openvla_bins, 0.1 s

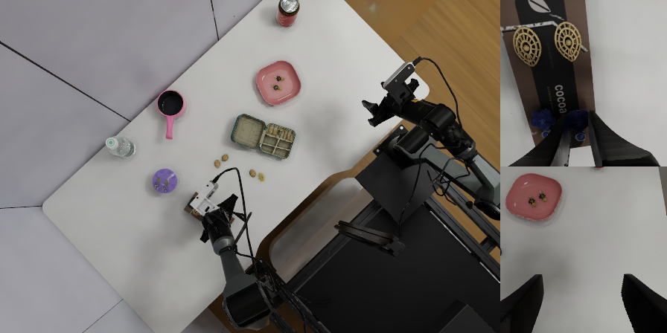R 343 -196 1221, -44 -40 80, 73 -68 5, 68. L -91 153 1370, -1 5 100, 59 -80 4, 17. Camera 1436, 0 -6 -100

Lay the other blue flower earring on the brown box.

128 128 128 128 128 128 165 128 128 128 128 128 128 29
